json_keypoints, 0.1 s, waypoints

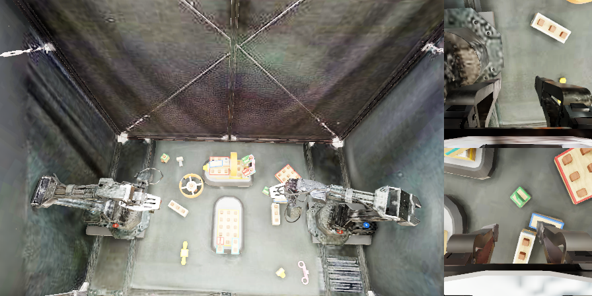R 109 -217 115, 13 25 -96, 22 -95 -21, 52. L -3 331 207, 0 -3 -100, -7 -100 3, 45. Camera -219 19 1228, 44 2 -90, 3 -100 0
{"right": {"points": [93.7, -246.1, 230.5, 101.3, -182.3, 122.9, 117.3, -250.9, 107.5]}, "left": {"points": [-3.1, 334.7, 326.8, -5.4, 299.1, 207.7, -0.9, 363.8, 206.0]}}

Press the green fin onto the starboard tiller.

{"right": {"points": [98.7, -245.1, 224.1, 100.9, -181.6, 115.9, 129.6, -247.3, 102.5]}, "left": {"points": [-1.0, 336.1, 318.9, -1.8, 302.7, 199.0, -0.7, 368.3, 198.7]}}
